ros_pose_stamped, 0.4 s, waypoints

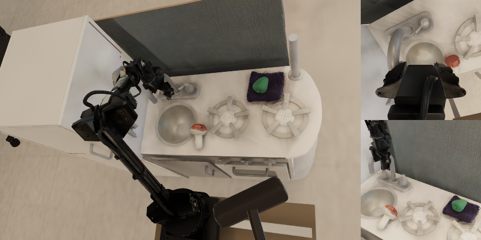R 334 138 152, 1 3 -100, -37 -93 -3, 52. Camera 3 -244 845, 30 39 -87, 13 -92 -37
pose: {position: {x: 0.3342, y: 0.1384, z: 0.1521}, orientation: {x: -0.982, y: 0.190, z: -0.003, w: 0.014}}
gripper: {position: 0.0518}

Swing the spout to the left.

pose: {position: {x: 0.3335, y: 0.1591, z: 0.1512}, orientation: {x: -0.975, y: 0.224, z: -0.001, w: 0.005}}
